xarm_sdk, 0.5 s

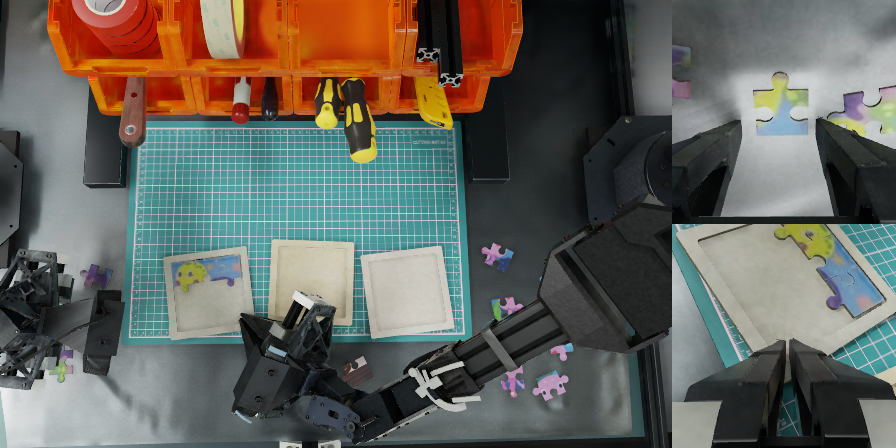R -164 76 18, 52 67 -53, 85 -45 26, 0. L -157 313 20, 0 1 -100, -99 12 0, 39. Camera -186 -10 790, 19 -3 -98, -2 -100 3
right.set_servo_cartesian([-163.7, 75.6, 18.4, 153.4, -53.8, 83.9])
right.set_gripper_position(0)
left.set_servo_cartesian([-157.2, 312.5, 19.7, -179.9, 0.5, -97.1])
left.set_gripper_position(590)

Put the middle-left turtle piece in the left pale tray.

right.set_servo_cartesian([-166.6, 72.7, 14.0, 153.8, -53.0, 84.0])
left.set_servo_cartesian([-157.6, 314.1, 12.5, -179.6, 0.8, -96.8])
left.set_gripper_position(570)
